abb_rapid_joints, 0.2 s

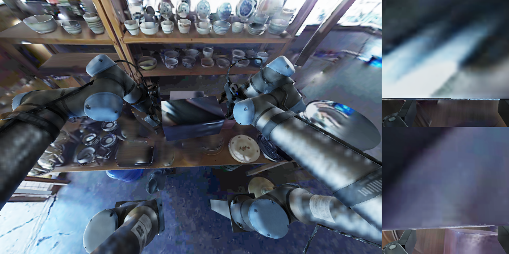R joints -73 -82 -115 -57 112 -79, 470 -188 284, 14 44 -89, 97 11 21, 88. L joints -82 -79 -112 -80 65 90, 434 121 283, 5 -41 -91, -99 -13 0, 88. Camera 81 6 760, 52 -6 -85, -5 -100 3
T_ROB_R: MoveAbsJ [-72.5,-81.9,-114.6,-57.2,112.3,-79.4], vmax, fine, tool0;
T_ROB_R: g_MoveTo 87.6;
T_ROB_L: MoveAbsJ [-81.7,-79.2,-111.5,-79.9,65.4,90.5], vmax, fine, tool0;
T_ROB_L: g_MoveTo 87.6;

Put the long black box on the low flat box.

T_ROB_R: MoveAbsJ [-74.3,-90.3,-106.5,-57.1,112.8,-80.0], vmax, fine, tool0;
T_ROB_L: MoveAbsJ [-82.7,-89.3,-102.2,-79.5,64.9,91.3], vmax, fine, tool0;
